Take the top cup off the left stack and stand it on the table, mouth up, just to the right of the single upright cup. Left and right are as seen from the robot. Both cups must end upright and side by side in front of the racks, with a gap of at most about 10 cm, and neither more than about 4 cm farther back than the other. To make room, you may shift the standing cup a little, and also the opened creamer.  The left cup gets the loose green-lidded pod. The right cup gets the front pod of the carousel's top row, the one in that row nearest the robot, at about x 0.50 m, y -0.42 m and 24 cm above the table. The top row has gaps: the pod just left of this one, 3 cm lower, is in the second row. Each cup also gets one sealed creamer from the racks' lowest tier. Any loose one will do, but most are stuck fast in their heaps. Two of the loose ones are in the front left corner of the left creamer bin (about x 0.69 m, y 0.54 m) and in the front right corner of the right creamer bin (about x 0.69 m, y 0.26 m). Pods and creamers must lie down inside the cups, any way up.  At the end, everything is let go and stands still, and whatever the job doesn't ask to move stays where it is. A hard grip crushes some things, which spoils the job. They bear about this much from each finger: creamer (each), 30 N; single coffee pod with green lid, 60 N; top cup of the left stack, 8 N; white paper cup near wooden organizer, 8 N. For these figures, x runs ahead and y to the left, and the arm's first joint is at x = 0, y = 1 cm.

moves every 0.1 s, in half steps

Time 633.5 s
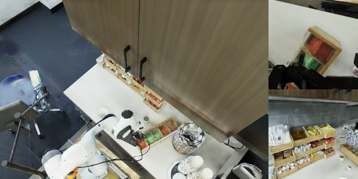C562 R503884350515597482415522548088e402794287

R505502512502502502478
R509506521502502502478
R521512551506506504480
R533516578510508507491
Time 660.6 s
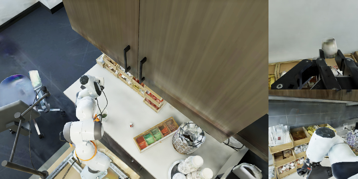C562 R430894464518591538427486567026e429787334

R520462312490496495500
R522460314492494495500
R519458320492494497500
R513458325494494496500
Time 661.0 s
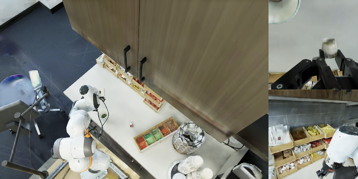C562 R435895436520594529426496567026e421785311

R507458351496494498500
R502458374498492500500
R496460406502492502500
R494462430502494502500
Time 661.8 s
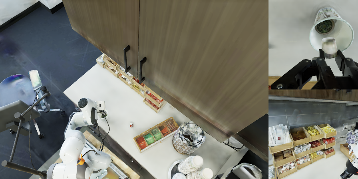C562 R439894408524595522426504567026e416792282

R482466501506494506500
R480464505506492508500
R481466511506492508500
R479466515506494508500
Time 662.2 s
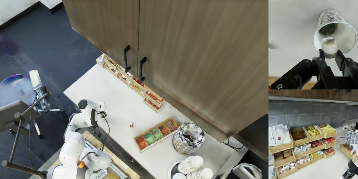C562 R440894406524595522425504566026e416794279

R479466517506494508500
R479466519506494508500
R477466519506494508500
R477464519506494508500
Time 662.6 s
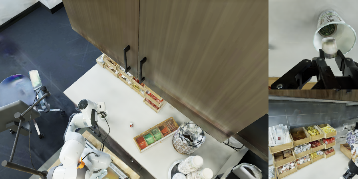C562 R439894405523595522425503566026e416794279

R481466519506494506500
R489474515504496504500
R495486508
R498496504
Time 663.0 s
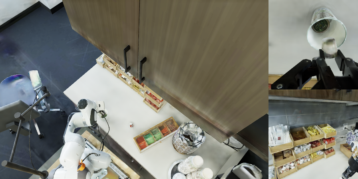C562 R437889408520594526423499564026e417795277

hold
R500504502
R500504502
R500504502
R500504502
R500504502
R500504502
hold
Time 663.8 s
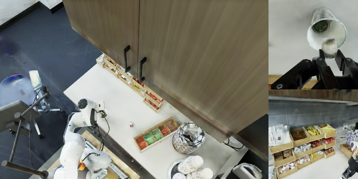C562 R437889407520595525423500564026e417795277

hold
hold
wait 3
R502512502
R502526502
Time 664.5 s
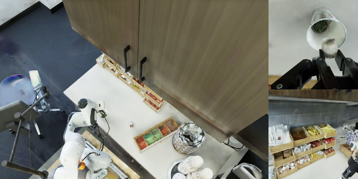C562 R437890408520595524423500564026e418794278

R502546502
R502562502
R502570502
R504572502
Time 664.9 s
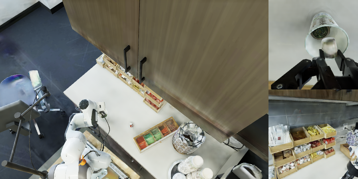C562 R436897408519595523423500563026e418792282

R506562502504502496500
R508552501504502496500
R508540501504502496500
R510532501506502496500
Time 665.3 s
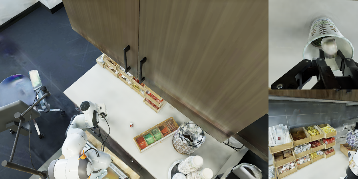C562 R436904408518596523423500564026e418790287

R510524501506502496500
R510520501506502494500
R510514499506502494500
R508510499506502494500
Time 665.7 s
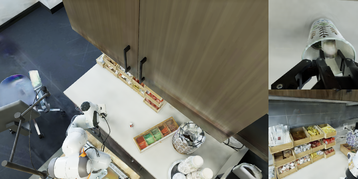C562 R436906408518596523423499564026e418789290

R510508499506502494500
R510506499506500494500
R510506499506500494500
R510506499506500494500
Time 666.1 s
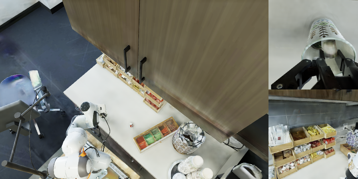C562 R436907408519595524423500564026e417789290

R508506498
R506504498
hold
hold
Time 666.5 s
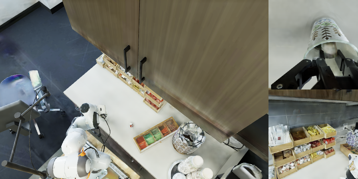C562 R437908408521595525423500564026e417789290

R502496500
R500496500
R500496500
R500496500
R500496500
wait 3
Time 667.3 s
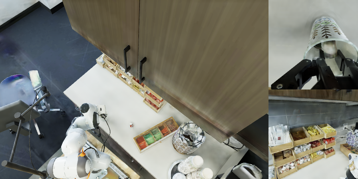C562 R437907408521594525423500564026e417789290

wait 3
R500500498498500500508
R500500498498500500508
R500500498498500500506
hold
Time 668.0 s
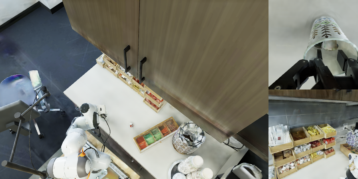C562 R437907408521594526423500564034e416789290

hold
hold
hold
hold
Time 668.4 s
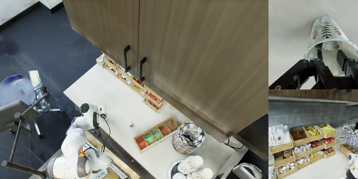C562 R437907408521594525423500564033e416789290

hold
hold
R498486502
R498472502
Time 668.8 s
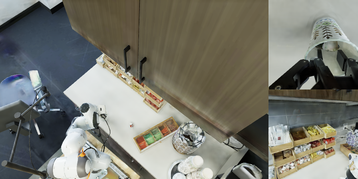C562 R437907408521595524424501565033e416790289

R500444502
R498424502
R510412497502504502500
R520410493504508502500
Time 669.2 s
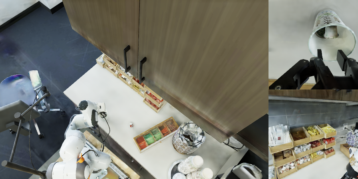C562 R439897408524594524425503566033e415792283

R559412480506524500500
R596416470508536496500
R632416462510548493500
R654416458509556489500
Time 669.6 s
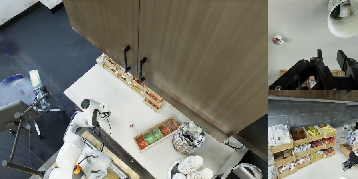C562 R453884403531593522438502579033e409797276

R662416456509560487500
R662418458509560487500
R659420454509560483500
R657422452509558483500
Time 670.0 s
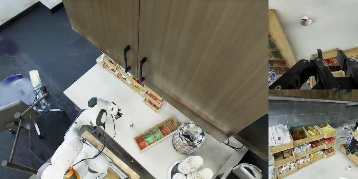C562 R477871396545588515465502594033e399800278

R650428438506554476500
R644434425502550470500
R634440405497544460500
R625444392495540454500
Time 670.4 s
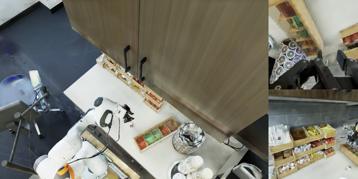C562 R500861383561580501491505599033e390801286

R621446384495538448500
R619452380494536444500
R619456380494532442500
R619460380492532444500e435524618
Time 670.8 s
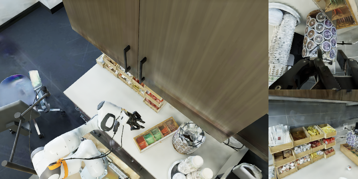C562 R516852366577562485512509599033e379805294

R619462382492530444500e453516645
R619462386493530446500
R619464388493528448500
R619466390493528448500
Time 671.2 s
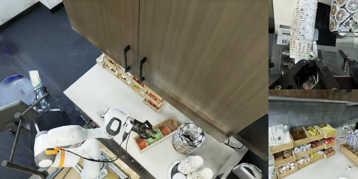C562 R534843345587535465534508594033e373807317

R626472394491524448500
R634472401491520448500
R635480417487512451500
R615494449492504464500e638474618
